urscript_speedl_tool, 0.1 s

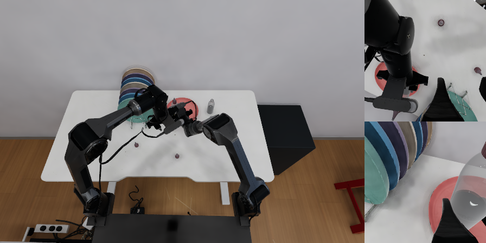R -46 912 636, -40 44 80, 90 0 44, 38. L -80 754 447, 6 100 7, -84 9 -54, 48. Camera 1011, -1 85 53, 100 1 0

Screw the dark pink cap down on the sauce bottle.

speedl(in_tool([0.041, 0.085, 0.102, 0.00, 0.00, 0.00]), a=5) # right
rq_move(255) # right
speedl(in_tool([0.017, 0.003, 0.055, -0.04, 0.03, -0.71]), a=5) # left
rq_move(131) # left
